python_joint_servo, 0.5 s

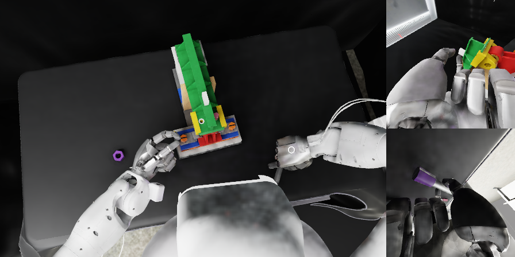R joints 101 -46 -69 88 -123 -41 23, 272 -254 37, -13 4 -99, -32 -95 0, 15, tips -40 -84 193, -39 -109 194, -23 -78 94, -2 -80 88, 17 -86 79. L joints 13 -51 42 105 -18 0 17, 364 71 251, 16 -86 48, 71 -24 -67, 11, tips -47 86 187, -47 106 188, -27 82 91, -7 83 86, 12 89 76. Camera 188 52 1101, 23 -3 -97, -13 -99 0
right.servo_j([1.762, -0.808, -1.203, 1.536, -2.148, -0.719, 0.395])
right.gripper.move(0.015)
right.move_thumb(-0.040, -0.084, 0.193)
right.move_index(-0.039, -0.109, 0.194)
right.move_middle(-0.023, -0.078, 0.094)
right.move_ring(-0.002, -0.080, 0.088)
right.move_little(0.017, -0.086, 0.079)
left.servo_j([0.220, -0.895, 0.729, 1.834, -0.316, 0.007, 0.294])
left.gripper.move(0.011)
left.move_thumb(-0.047, 0.086, 0.187)
left.move_index(-0.047, 0.106, 0.188)
left.move_middle(-0.027, 0.082, 0.091)
left.move_ring(-0.007, 0.083, 0.086)
left.move_little(0.012, 0.089, 0.076)

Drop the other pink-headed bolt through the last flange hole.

right.servo_j([1.872, -0.856, -1.235, 1.621, -2.145, -0.678, 0.431])
right.gripper.move(0.006)
right.move_thumb(-0.041, -0.083, 0.194)
right.move_index(-0.039, -0.108, 0.194)
right.move_middle(-0.022, -0.078, 0.094)
left.move_thumb(-0.047, 0.086, 0.186)
